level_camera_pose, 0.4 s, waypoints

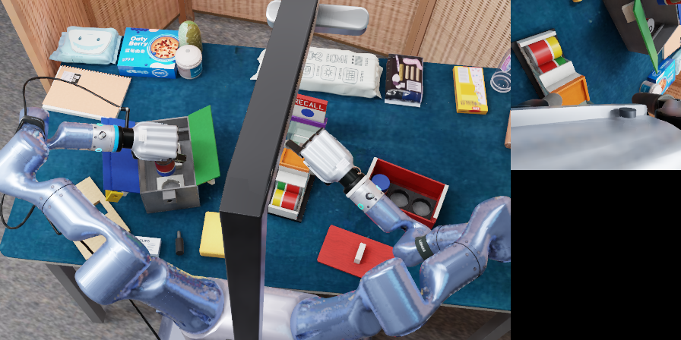R 102 1219 705, -50 80 35, -68 -61 42, 72, tips -23 61 137, -29 151 136, -29 83 76, -47 87 73, -63 88 64. L -216 1290 746, -1 100 0, 100 1 -4, 46, tips 33 76 136, 38 141 134, 36 85 76, 53 87 71, 71 91 66. Camera 1463, 0 87 48, 100 0 0
R525805426450580535432439542072t500500500i500500500m500500500r500500500l500500500 L446822436499600500600501496046t500500500i500500500m500500500r500500500l500500500

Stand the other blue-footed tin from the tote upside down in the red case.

R539794419431546556468412535066t500501500i500498500 L473810429529590467596472509020
